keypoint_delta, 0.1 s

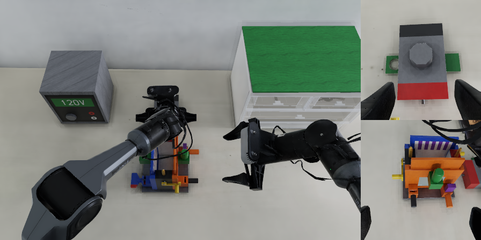R 117 643 273, -72 68 12, 8 -8 99, 99. L -40 736 451, -3 79 61, 100 3 2, 60. Camera 865, 0 86 51, 100 0 0

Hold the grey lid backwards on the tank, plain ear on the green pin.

R500500500499500496500500504 L497514523508501497499503499
